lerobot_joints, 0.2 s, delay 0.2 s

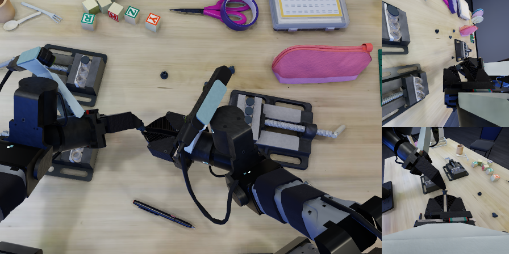R joints 31 82 24 30 -31 -9, 267 29 110, 39 83 -39, 89 -45 -10, 10. L joints -12 70 32 -5 42 -28, 282 59 127, 39 -76 -52, -23 -63 74, 31. Camera 8 -2 859, 33 -7 -94, -1 -100 7
{"right_j1.pos": 31.0, "right_j2.pos": 81.8, "right_j3.pos": 24.1, "right_j4.pos": 30.2, "right_j5.pos": -30.9, "right_j6.pos": -8.5, "right_grip.pos": 10, "left_j1.pos": -12.0, "left_j2.pos": 70.3, "left_j3.pos": 32.0, "left_j4.pos": -5.3, "left_j5.pos": 42.1, "left_j6.pos": -28.2, "left_grip.pos": 32}

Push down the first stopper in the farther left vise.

{"right_j1.pos": 30.9, "right_j2.pos": 81.7, "right_j3.pos": 23.9, "right_j4.pos": 29.9, "right_j5.pos": -30.9, "right_j6.pos": -8.6, "right_grip.pos": 0, "left_j1.pos": -12.5, "left_j2.pos": 70.3, "left_j3.pos": 31.7, "left_j4.pos": -4.8, "left_j5.pos": 42.1, "left_j6.pos": -28.2, "left_grip.pos": 33}
